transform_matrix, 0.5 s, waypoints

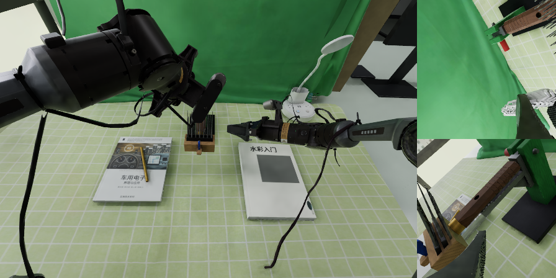R 438 -66 109, 43 85 -31, 67 -52 -52, 99. L 381 98 276, 74 -4 -67, -56 51 -65, 22. Camera 13 38 515, 67 -2 -74, 1 -100 4
right matrix: 0.605 0.673 0.425 0.438 -0.014 -0.525 0.851 -0.066 0.796 -0.521 -0.308 0.109; gripper: 0.099
left matrix: -0.370 -0.564 0.739 0.381 -0.861 0.507 -0.043 0.098 -0.350 -0.652 -0.673 0.276; gripper: 0.022

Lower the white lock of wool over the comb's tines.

right matrix: 0.594 0.679 0.431 0.438 -0.013 -0.528 0.849 -0.066 0.805 -0.510 -0.305 0.110; gripper: 0.100
left matrix: -0.550 -0.368 0.750 0.366 -0.554 0.833 0.004 0.083 -0.626 -0.413 -0.662 0.249; gripper: 0.000
